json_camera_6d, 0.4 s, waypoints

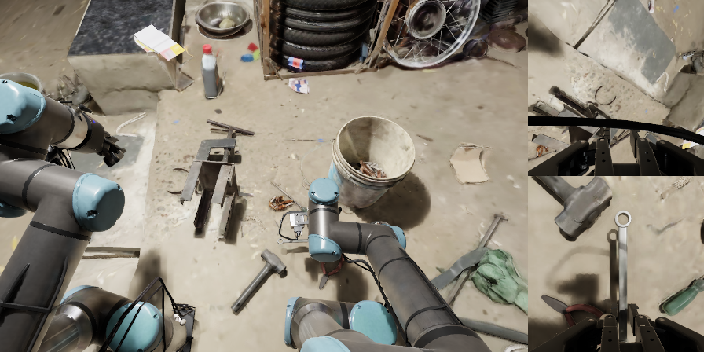R 179 212 974, 10 56 82, -2 -82 57, 19. L -365 -73 714, 0 8 100, -61 -79 6, 30. Camera 989, 1 -56 -83
{"right": {"position": [0.179, 0.212, 0.974], "rotation": [-0.995, 0.074, 0.068, -0.022, -0.822, 0.569], "gripper": 0.019}, "left": {"position": [-0.365, -0.073, 0.714], "rotation": [-0.794, 0.606, -0.050, -0.608, -0.791, 0.063], "gripper": 0.030}}

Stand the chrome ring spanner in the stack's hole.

{"right": {"position": [0.304, 0.196, 0.927], "rotation": [-0.843, 0.224, 0.488, 0.149, -0.776, 0.613], "gripper": 0.000}, "left": {"position": [-0.365, -0.073, 0.714], "rotation": [-0.794, 0.606, -0.050, -0.608, -0.791, 0.063], "gripper": 0.029}}
